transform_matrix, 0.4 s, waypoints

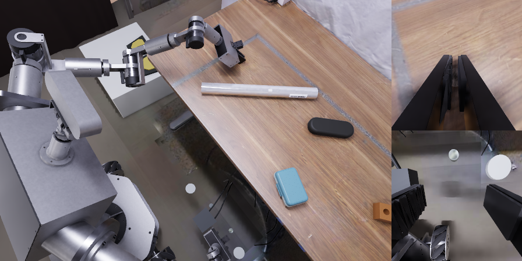R 481 -411 -457, 23 0 -97, -3 -100 0, 72. L 946 127 21, 59 -27 -76, -41 -91 1, 7. Base. Camera 396 -326 890, 22 31 -92, 82 -58 0
right matrix: 0.972 -0.028 0.232 0.481 -0.028 -1.000 -0.002 -0.411 0.232 -0.004 -0.973 -0.457; gripper: 0.072
left matrix: 0.697 -0.413 0.586 0.946 -0.310 -0.911 -0.273 0.127 0.646 0.009 -0.763 0.021; gripper: 0.007
base: 0.000 0.000 0.000

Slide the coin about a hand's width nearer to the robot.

right matrix: 0.972 -0.028 0.234 0.481 -0.029 -1.000 -0.002 -0.411 0.234 -0.004 -0.972 -0.457
left matrix: 0.698 -0.412 0.586 0.947 -0.313 -0.911 -0.268 0.127 0.644 0.004 -0.765 0.018; gripper: 0.005
